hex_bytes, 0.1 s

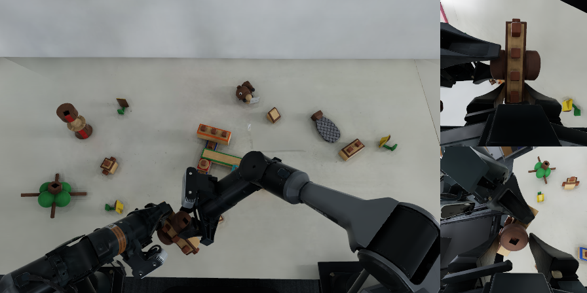R -79 692 134, -69 66 -31, -3 40 92, 56. L -132 696 151, 47 73 50, -69 65 -30, 31. Camera 849, 0 91 42, 100 0 0

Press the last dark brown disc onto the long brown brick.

7FE8007A97F98057F530E800800800800800800FFF
